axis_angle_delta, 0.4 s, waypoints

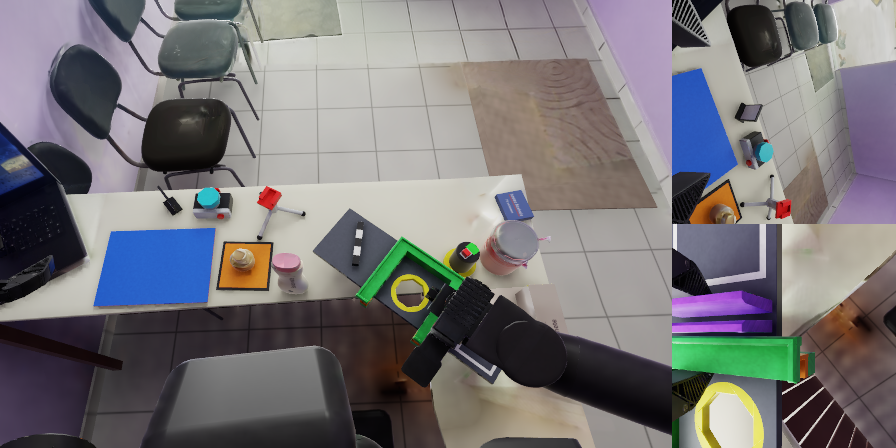R 283 -311 123, 28 -23 -93, 64 77 1, 57. L 375 437 279, 75 -32 -58, -39 -92 0, 103. Camera 81 -72 919, 45 -2 -89, -4 -100 0

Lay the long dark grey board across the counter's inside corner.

right position: -1.5 0.3 -5.9; rotation: 0.10 0.94 -0.33 1.6; gripper: 1.6
